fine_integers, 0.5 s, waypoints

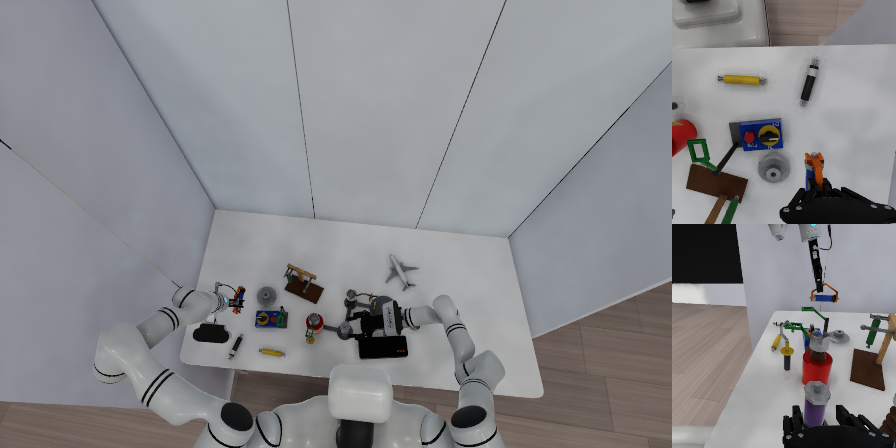R 301 -16 66, -4 84 -53, 100 5 0, 50. L 358 361 144, 26 -5 -96, 9 100 -3, 8. Camera 27 21 1349, 46 1 -89, 1 -100 -1
30071,-1591,6556,-15661,-16437,-8648,4953,35795,36102,14446,1263,28748,-555,774

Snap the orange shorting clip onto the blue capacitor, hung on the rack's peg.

30250,-6648,7392,-16099,-16786,-8148,4978,35671,33776,19109,-1055,28994,-246,0
